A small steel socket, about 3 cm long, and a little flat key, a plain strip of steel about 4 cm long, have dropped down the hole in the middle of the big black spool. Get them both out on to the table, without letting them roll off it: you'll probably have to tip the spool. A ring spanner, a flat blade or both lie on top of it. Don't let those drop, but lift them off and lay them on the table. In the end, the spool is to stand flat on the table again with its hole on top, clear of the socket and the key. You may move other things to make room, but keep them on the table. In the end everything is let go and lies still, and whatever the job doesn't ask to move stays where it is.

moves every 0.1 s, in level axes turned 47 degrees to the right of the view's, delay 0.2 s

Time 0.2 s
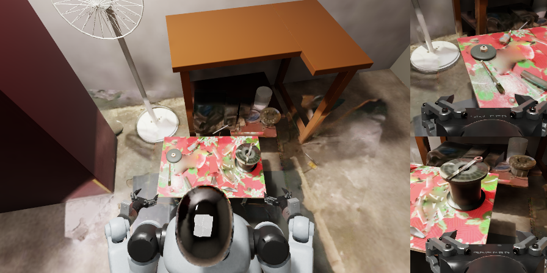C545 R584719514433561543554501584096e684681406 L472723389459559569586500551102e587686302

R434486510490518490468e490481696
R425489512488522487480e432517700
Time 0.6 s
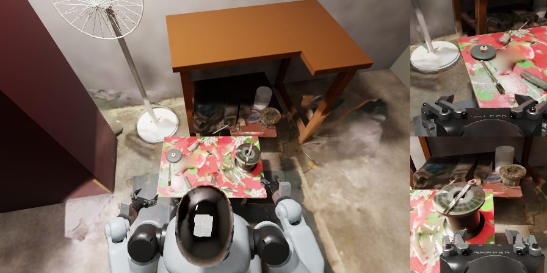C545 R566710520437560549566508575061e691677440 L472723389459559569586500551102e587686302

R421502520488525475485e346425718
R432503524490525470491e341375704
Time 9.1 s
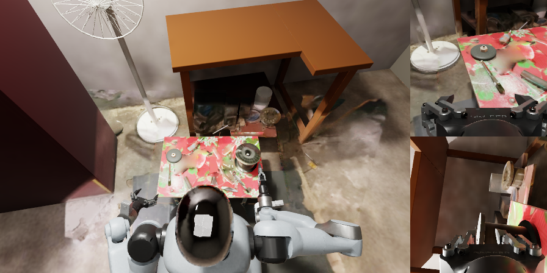C545 R549725529427500568506600506032e670664495 L472723389459559569586500551102e587686302

R502501503498503503500
hold
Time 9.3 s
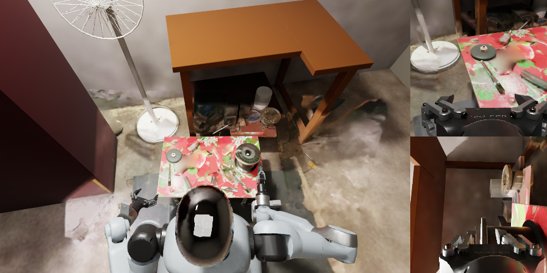C545 R548725530430499572501600502032e671669491 L472723389459559569586500551102e587686302

hold
hold
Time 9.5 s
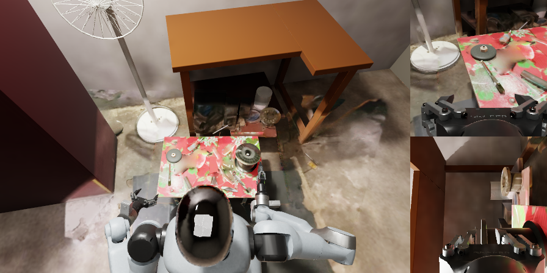C545 R549725531432499573499600500032e672671489 L472723389459559569586500551102e587686302

hold
R492500507
R484500514
R477497520500500500495
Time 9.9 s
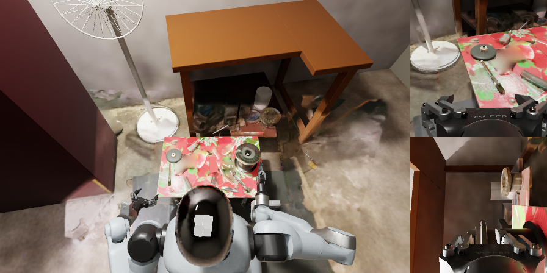C545 R548725531432499573499600500032e671671489 L472723389459559569586500551102e587686302

R475497522500500500495e492520491
R478496519501500501495e494523486
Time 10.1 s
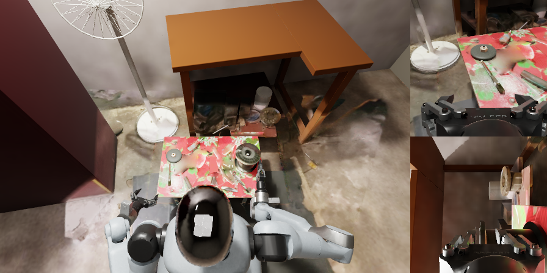C545 R545726535432500573499600500032e670673490 L472723389459559569586500551102e587686302

R487500519
R491501512
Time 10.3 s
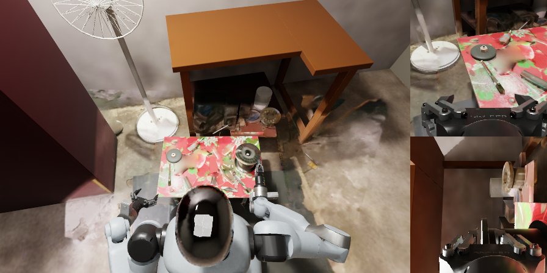C545 R540725537431500572499600500029e668675489 L472723389459559569586500551102e587686302

R493498508e499511491
R496498503500500500473e501509490
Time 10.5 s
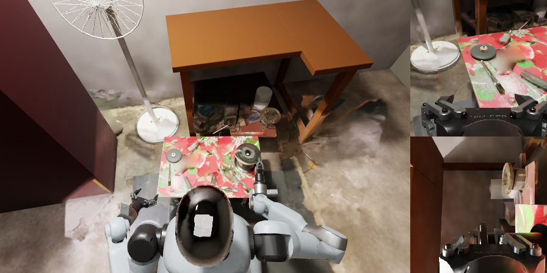C545 R537725541432499573499600500027e667679487 L472723389459559569586500551102e587686302

R500500501499501501473
R500500500500500500485
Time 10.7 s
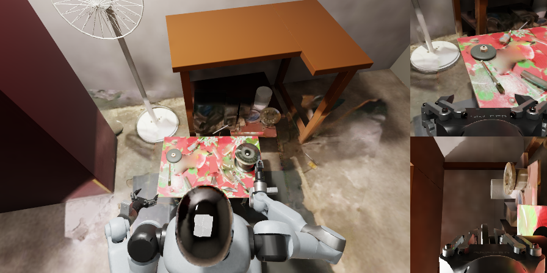C545 R535725543432499573499600501021e666681486 L472723389459559569586500551102e587686302

R500500500500500500488
R500500500500500500488
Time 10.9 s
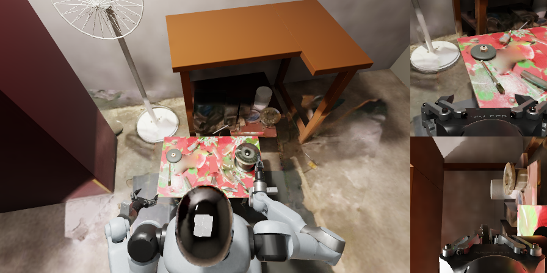C545 R535725543432499573499600500012e666682485 L472723389459559569586500551102e587686302

R500500500500500500488
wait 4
R494492494505500494490
R487483488511500488490
R477474480515499485490e500529467
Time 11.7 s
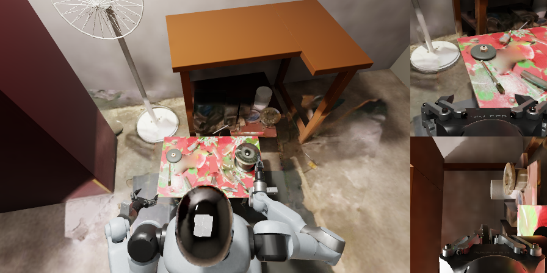C545 R535725543433499574501600502012e666682485 L472723389459559569586500551102e587686302

R476470477516500484490
R476471476518501482490e488532469
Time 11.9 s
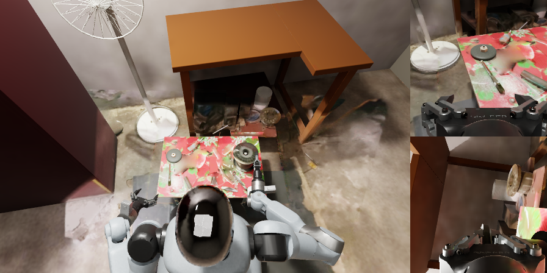C545 R532722540432500573513599512012e666684482 L472723389459559569586500551102e587686302

R473472474519502481490e480523486
R469478472519501481490e474521494
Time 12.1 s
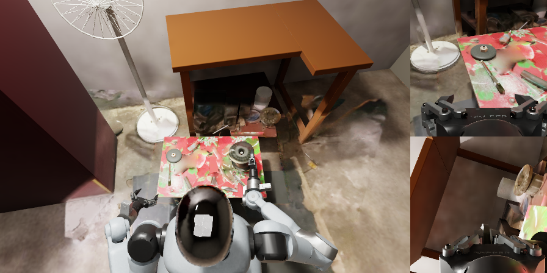C545 R527717536431500572524594523012e665690476 L472723389459559569586500551102e587686302

R465481470518500481490
R466489470517500482490
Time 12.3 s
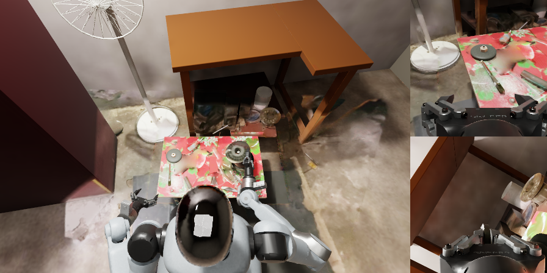C545 R523713531432500574539585535012e661695473 L472723389459559569586500551102e587686302

R466494469517499483490e470525479
R466501469516499482490e470526474
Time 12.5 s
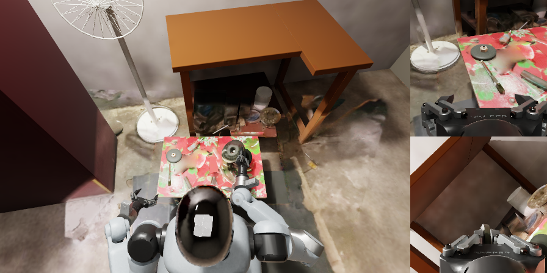C545 R518710527433500574548576544012e656698473 L472723389459559569586500551102e587686302

R470507472515500482490
R470513473516500481490
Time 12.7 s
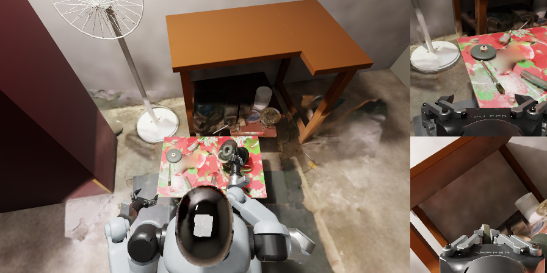C545 R509708519432499573560558556012e648704469 L472723389459559569586500551102e587686302

R470518473516500481490
R473522476514500482490
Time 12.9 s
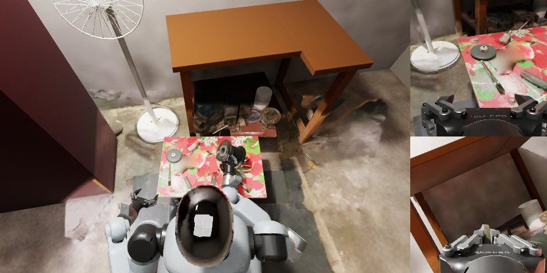C545 R504708514432499573566542562012e642707466 L472723389459559569586500551102e587686302

R477525479513500482490e475509488
R480521482513501483490e478508488
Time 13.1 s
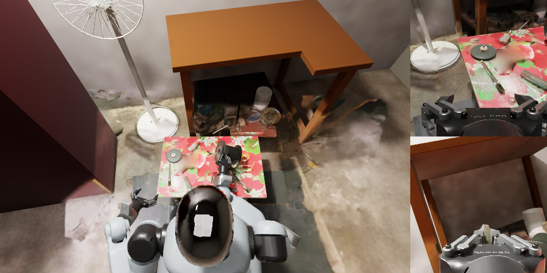C545 R497710508432498573571525566012e635709465 L472723389459559569586500551102e587686302

R482516484512501485490
R482509485511500487490
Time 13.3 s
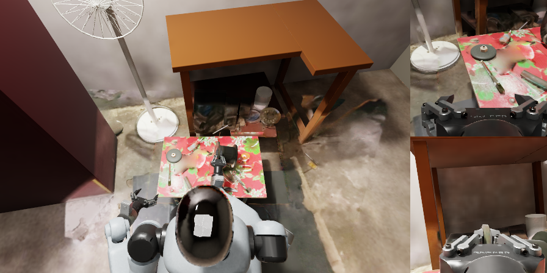C545 R492713504431499573572508568012e630711463 L472723389459559569586500551102e587686302

R481502484511500488490
R480504481511499488490
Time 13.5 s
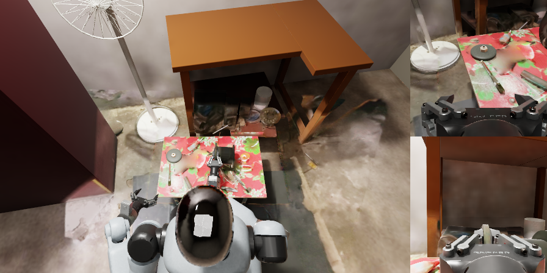C545 R489716501432500574573494568012e626712462 L472723389459559569586500551102e587686302

R480505480510499488490
R480507480510499487490
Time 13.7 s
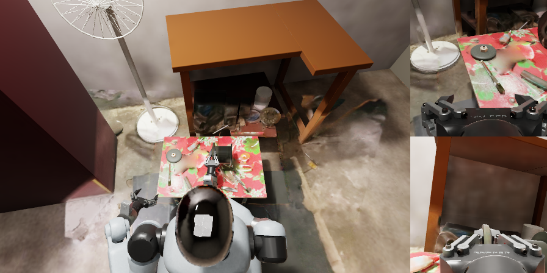C545 R486715498433500574573482566012e622712461 L472723389459559569586500551102e587686302

R480508480510499487490
R483509482510499488490
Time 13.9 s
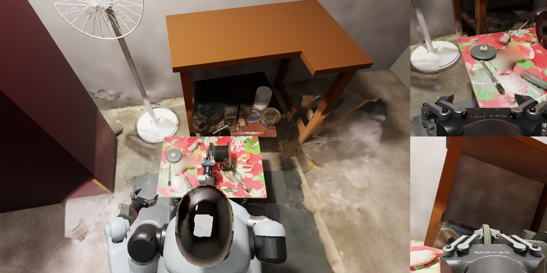C545 R482716495433500574571470564012e617713461 L472723389459559569586500551102e587686302

R484510483510499489490
R488510487508499491490e484497505
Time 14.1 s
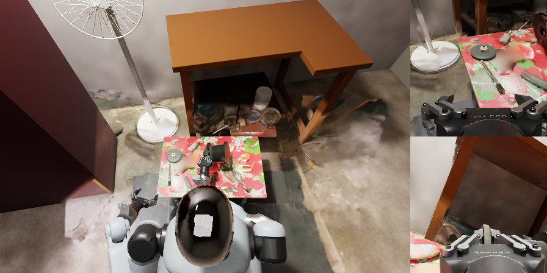C545 R479716492433500574568459561012e613713460 L472723389459559569586500551102e587686302

R491509491505499493490e487496506
R495506494502499496490
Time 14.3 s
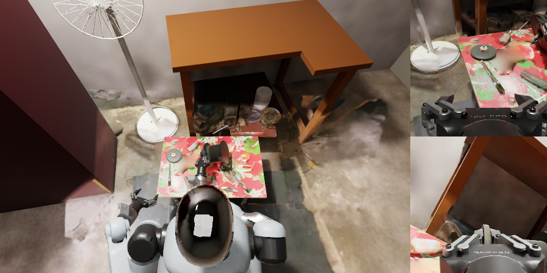C545 R476717489433500574564450558012e610712460 L472723389459559569586500551102e587686302

R498505497
R499504498
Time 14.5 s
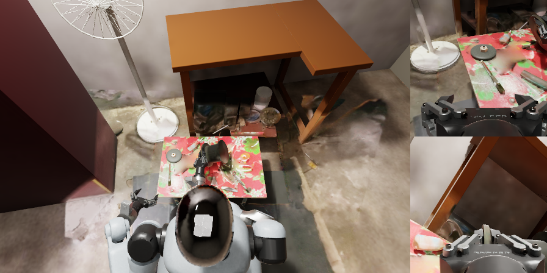C545 R475718488433500574562446557012e608712461 L472723389459559569586500551102e587686302

R499504498
R500504498
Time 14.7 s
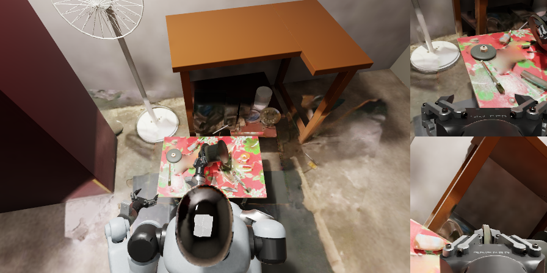C545 R474718487433500574562445556012e607712461 L472723389459559569586500551102e587686302

R500504498
R500504499
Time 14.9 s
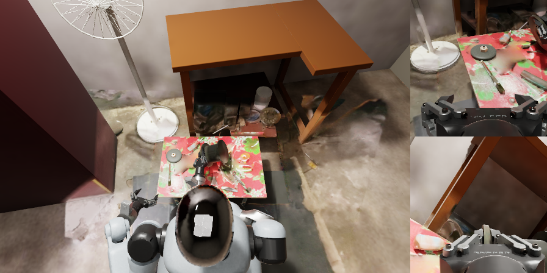C545 R474718487433500574562445556012e607712461 L472723389459559569586500551102e587686302

R500504499
R500504499
R500504499
R500504499
R500503499
R500503499
R500503499
R500503499
R500503499
R501502500
R501502500
R501502500
R501502500
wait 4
R507498506495500505490
R512494511490500511490
R518491517487501514490
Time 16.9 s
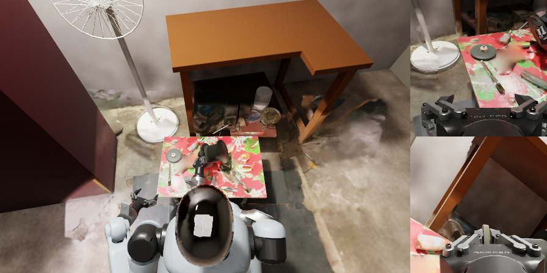C545 R474719487432501573562447558012e608712461 L472723389459559569586500551102e587686302

R520492519486501515490
R522494520486501515490
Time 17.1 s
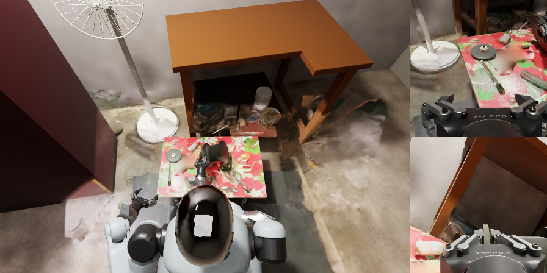C545 R477717489432500573566458562012e611712462 L472723389459559569586500551102e587686302

R522497520486501515490
R523499520486501515490
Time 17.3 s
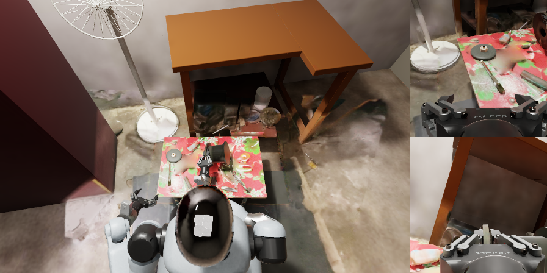C545 R480716493432500573570473566012e615712462 L472723389459559569586500551102e587686302

R523501520486500515490
R524495521486500515490
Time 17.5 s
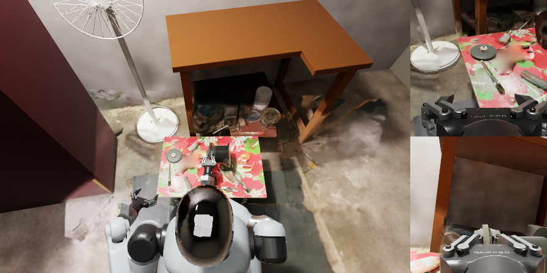C545 R484716497432500573573489568012e620712463 L472723389459559569586500551102e587686302

R524488521485501515490
R530483528484503517490
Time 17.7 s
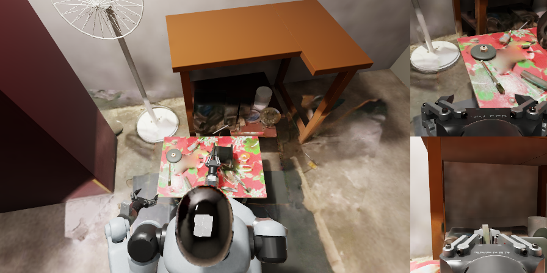C545 R488716500431500572572505569012e626711463 L472723389459559569586500551102e587686302

R532483531483502518490
R535487532483502518490
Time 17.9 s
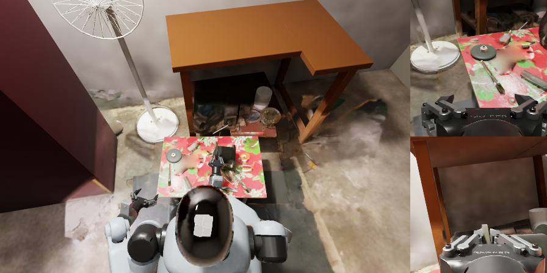C545 R492713503430500572570522568013e631711464 L472723389459559569586500551102e587686302

R536490533483503519490e535493495
R536495533483502519490e535493490
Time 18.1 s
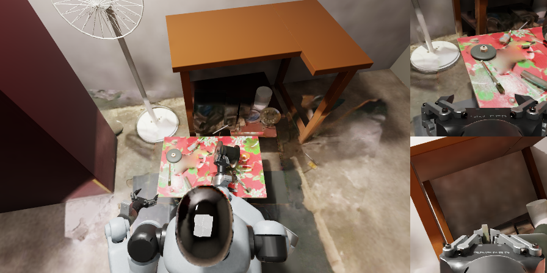C545 R498710509430500572565541564013e637709465 L472723389459559569586500551102e587686302

R537499533482502518490
R537505533482502518490
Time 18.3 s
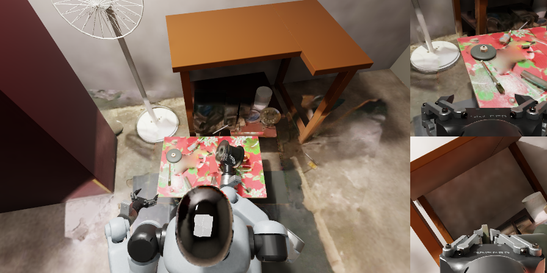C545 R504708515431499572558558557013e644707464 L472723389459559569586500551102e587686302

R535508531483502518490e529496476
R534513529483501517490e524502463
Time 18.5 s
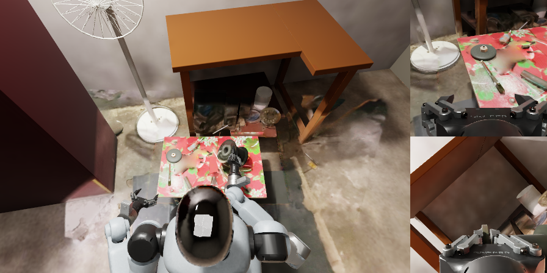C545 R511709521431499572548574547013e651706463 L472723389459559569586500551102e587686302

R536517530482502518490
R534520529483502518490
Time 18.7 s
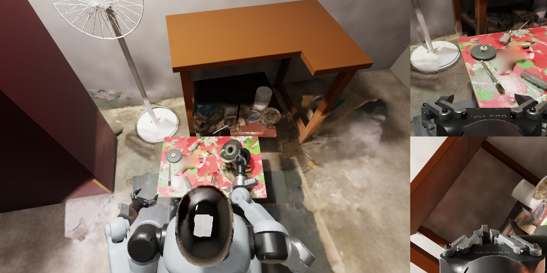C545 R517711526431499572537586537012e656704459 L472723389459559569586500551102e587686302

R529520526484501518490e507504467
R524518522487501515490e501506468
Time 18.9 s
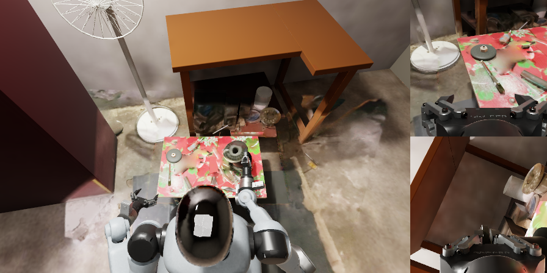C545 R523715532431499573524594523012e660704452 L472723389459559569586500551102e587686302

R522516520489502513490
R514508515493501509490
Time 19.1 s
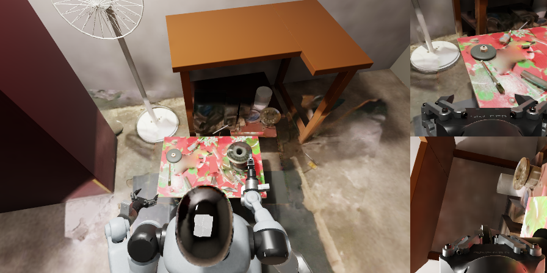C545 R528721536431500572511599511012e661705447 L472723389459559569586500551102e587686302

R509502511496501506490
R506500508498502502490
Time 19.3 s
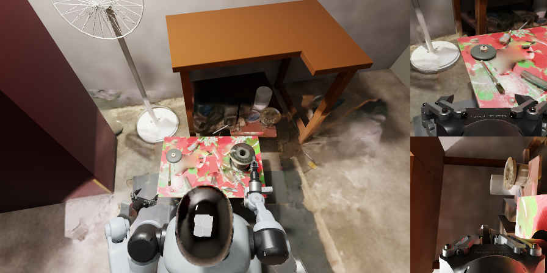C545 R531725538431500573502600502012e661706443 L472723389459559569586500551102e587686302

R504500506
R503500505
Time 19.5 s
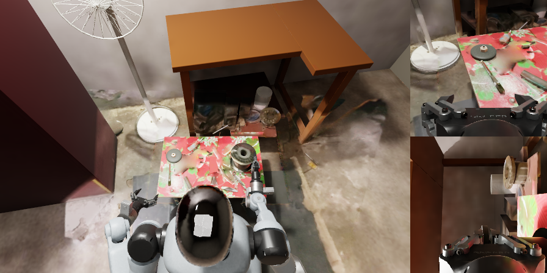C545 R532725539431499573498600500012e661706442 L472723389459559569586500551102e587686302

R503500505
R503500505
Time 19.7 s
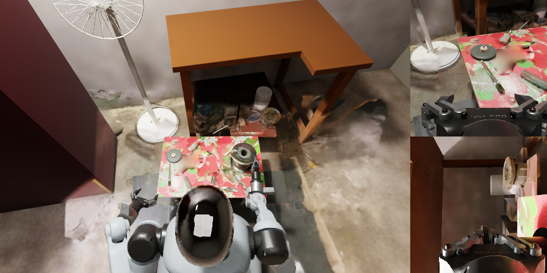C545 R532725539431499573498600499012e661706442 L472723389459559569586500551102e587686302

R503500504
R502500503
R502500503
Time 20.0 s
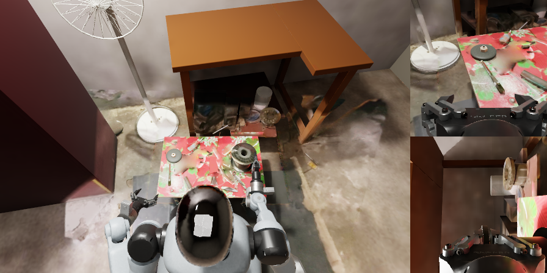C545 R532725539432499573498600500012e661706442 L472723389459559569586500551102e587686302

R502500503
R502500503
R501500503
R501500502
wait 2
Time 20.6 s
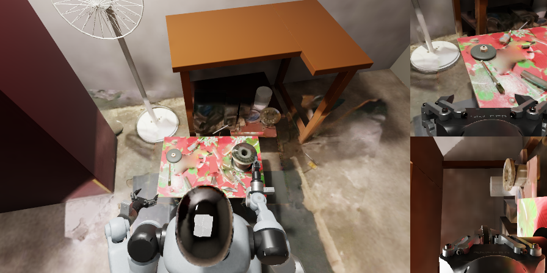C545 R532725540432499573499600500012e661706442 L472723389459559569586500551102e587686302

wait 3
R501500501500500500519
R501500501500500500519
R500499500501500500515
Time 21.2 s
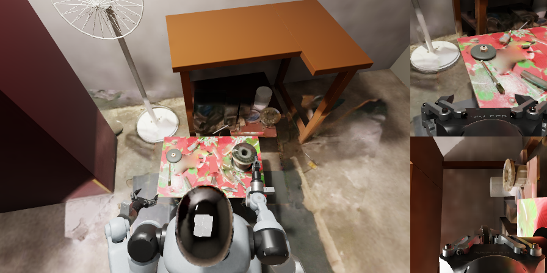C545 R533725540432500574499600500013e661706442 L472723389459559569586500551102e587686302

R497495497
R496495497
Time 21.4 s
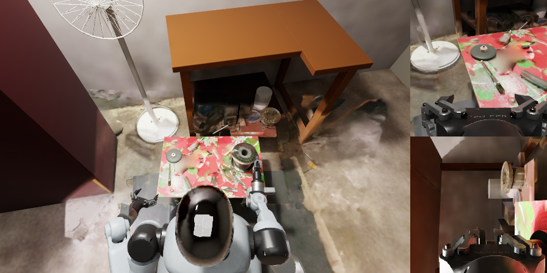C545 R534726541433500574500600499027e661706442 L472723389459559569586500551102e587686302

R496495496
R496495496
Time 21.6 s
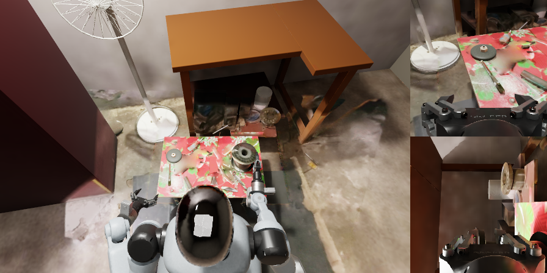C545 R534726541433500575500600499029e661706442 L472723389459559569586500551102e587686302

R502494492
R509494488
R522493480
R532492474
